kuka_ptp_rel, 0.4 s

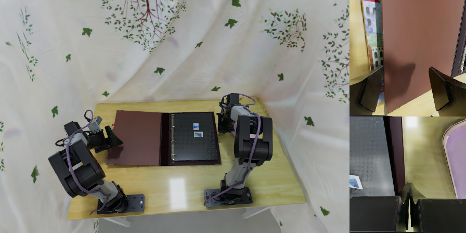R joints -10 98 55 -31 -9 -3, 311 -257 27, 30 12 -95, -8 -99 -15, 0. L joints 33 87 43 -29 42 19, 271 280 59, 55 -45 -70, -3 -86 51, 77. Camera -169 -17 908, 56 -1 -83, -6 -100 -3

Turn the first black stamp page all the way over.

R: PTP_REL {A1 -0.04, A2 -0.11, A3 -0.35, A4 0.22, A5 0.05, A6 -0.22}
L: PTP_REL {A1 2.75, A2 2.55, A3 2.74, A4 -2.61, A5 0.36, A6 3.01}
L: GRIP(77.9)
